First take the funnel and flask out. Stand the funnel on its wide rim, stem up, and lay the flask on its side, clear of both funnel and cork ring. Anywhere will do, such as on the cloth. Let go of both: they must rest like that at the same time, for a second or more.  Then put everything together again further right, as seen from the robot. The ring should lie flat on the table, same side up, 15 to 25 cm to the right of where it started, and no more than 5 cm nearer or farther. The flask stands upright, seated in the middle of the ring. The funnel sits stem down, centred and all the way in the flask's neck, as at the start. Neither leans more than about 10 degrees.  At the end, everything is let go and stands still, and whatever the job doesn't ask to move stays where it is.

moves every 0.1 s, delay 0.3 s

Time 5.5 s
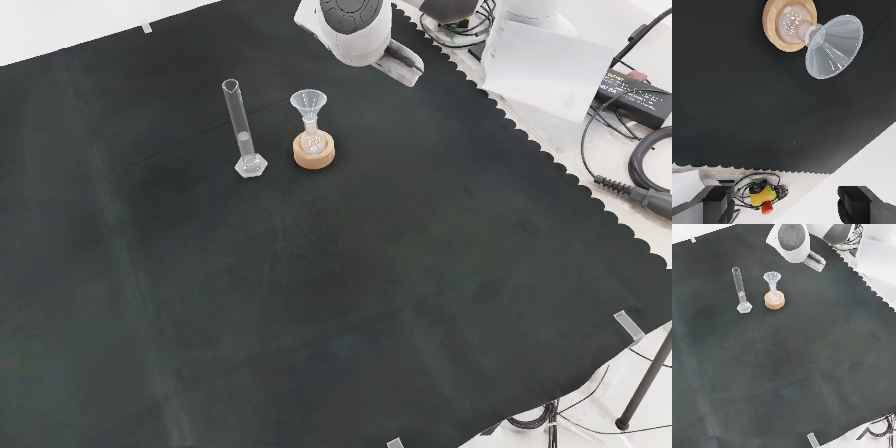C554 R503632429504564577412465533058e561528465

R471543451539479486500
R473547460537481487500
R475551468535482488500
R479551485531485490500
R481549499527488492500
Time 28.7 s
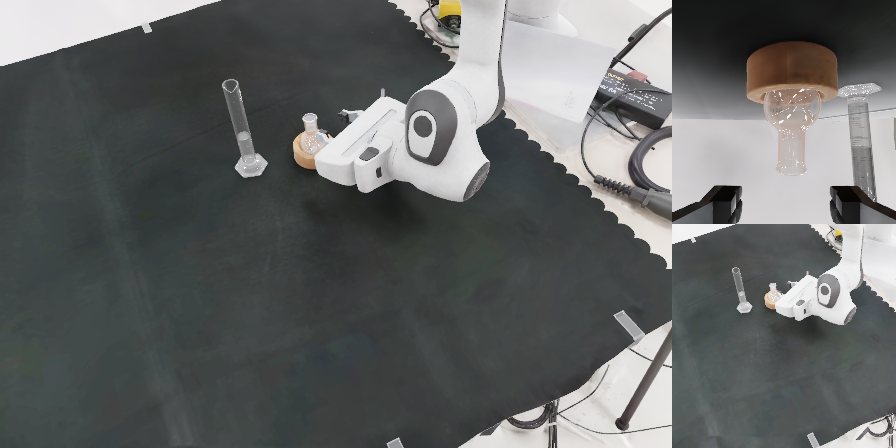C554 R488663427423514562437499422049e548547442

R486506506498497501500
R487505504498497502500
R487505504498497502500
R487505504498497502500
R488506505499497501500
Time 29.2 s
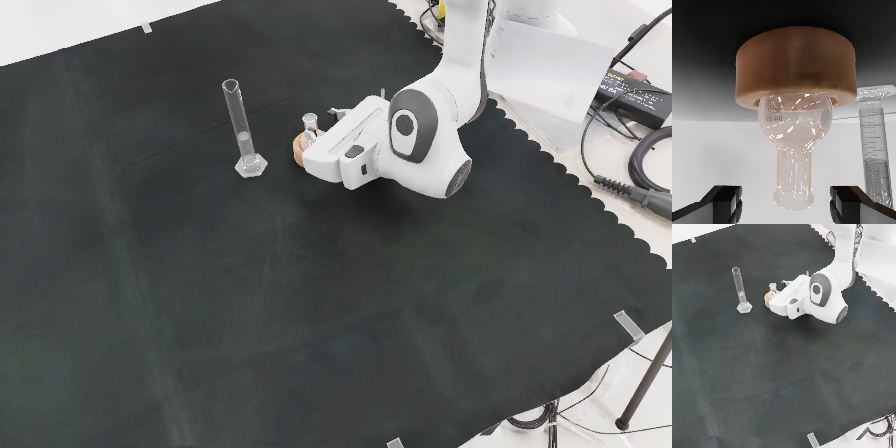C554 R483665431423514562437499422049e546549443

R488505505499497501500
R488505505499497501500
R490504503498497502500
R492503501498497502500
R494502499498497501500
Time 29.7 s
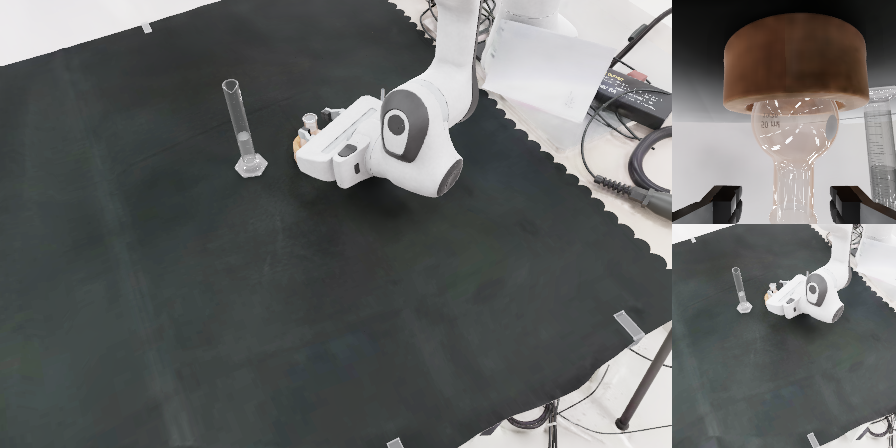C554 R480667433423514562437498422049e544550443

R495501499499496501500
R495500499499496501500
R496500499499497501500
R496500500499497501500
R496500500499497501500
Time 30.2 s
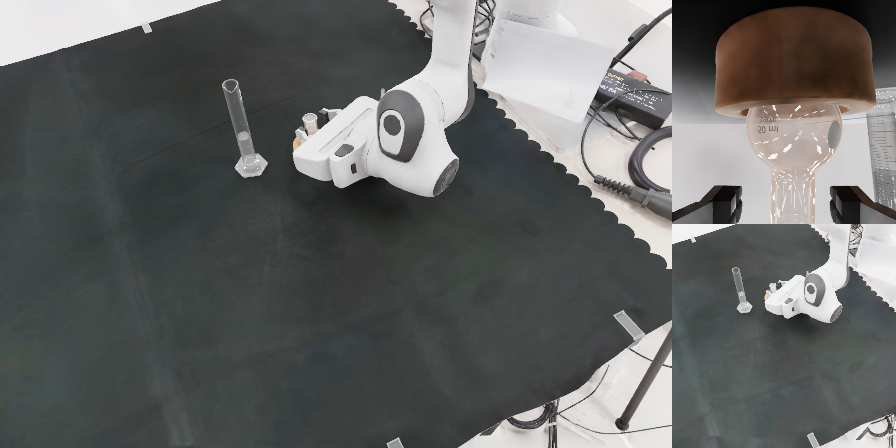C554 R479667433423514562437498422049e544550443

R496500500499497501500
R496500500499497501500
R496500500499497501500
R497500500499497501500
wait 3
R502499500
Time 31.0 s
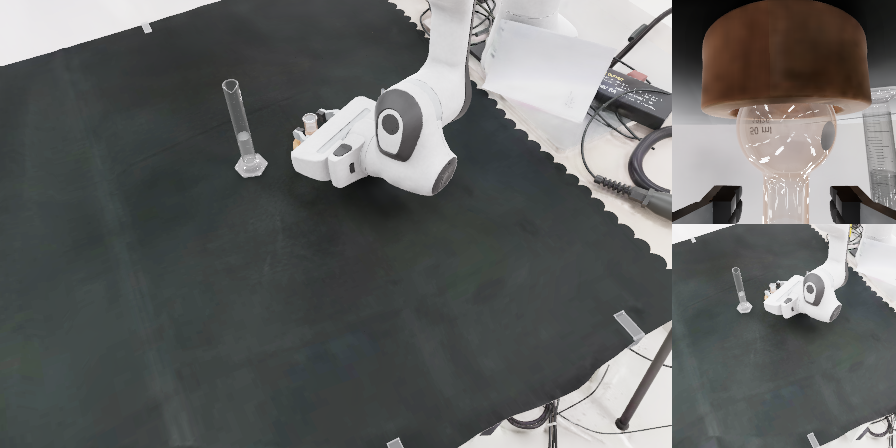C554 R478668433422514560439497421049e544550443

R502499500
R502499501
R502499501
R502499501
hold
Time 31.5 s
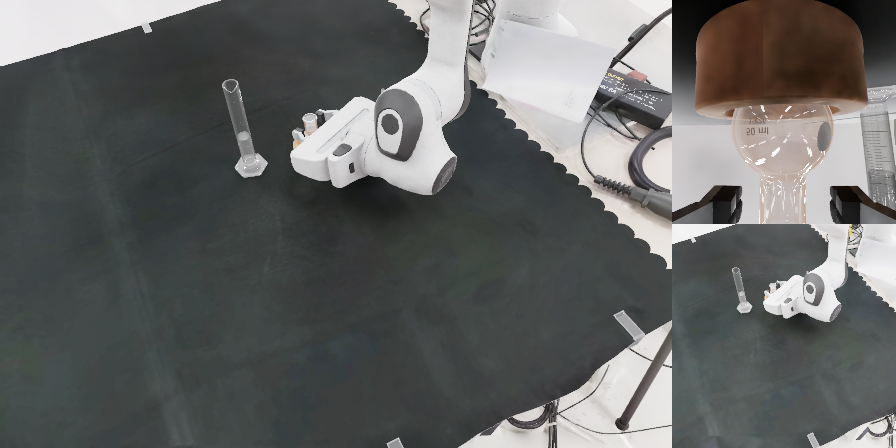C554 R478668433421514560439496421049e544550443

hold
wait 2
R500498500500500500495
R500498500500500500495
R500498500500500500494
R500498500500500500494
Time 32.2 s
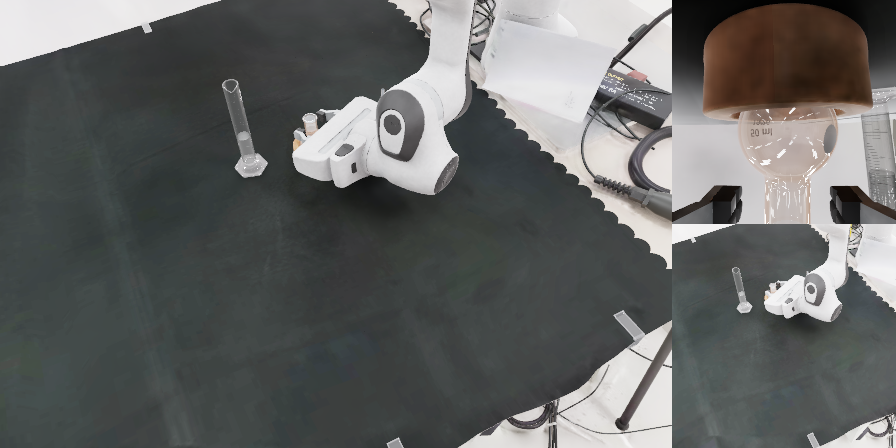C554 R478668433421513559440497420048e544550443

R500498500500500500494
R500499500500500500494
R500499500500500500494
R500499500500500500494
R500499500500500500494
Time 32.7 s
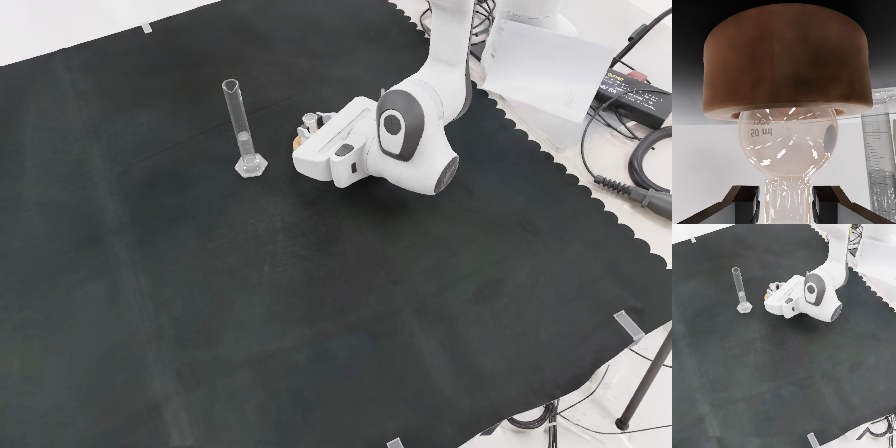C554 R478668433421513559440497420034e544550443

R500499500500500500495
R500499500500500500495
R500499500500500500507
hold
hold
